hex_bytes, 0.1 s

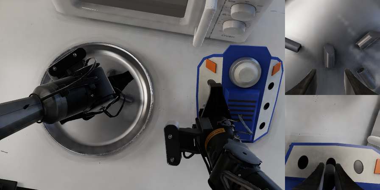R 128 783 142, -1 84 54, -5 -54 84, 13. L -97 842 179, -7 99 11, 84 0 54, 33. Camera 893, 0 98 22, 100 0 0

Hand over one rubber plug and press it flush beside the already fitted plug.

80080080080B80D7F9EBC7FC7FD813800800800A88
